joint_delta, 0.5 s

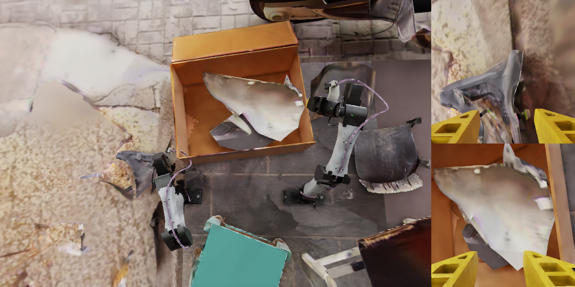R joints -12 105 130 -91 -36 4, 380 -293 340, 44 51 -74, 0 -82 -57, 36. L joints 18 39 24 -42 -9 49, 177 396 76, 46 31 -83, -36 -79 -49, 44. Camera 13 11 1443, 18 8 -98, 1 -100 -8

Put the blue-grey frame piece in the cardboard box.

R500500500502500500499 L529564475580521520499
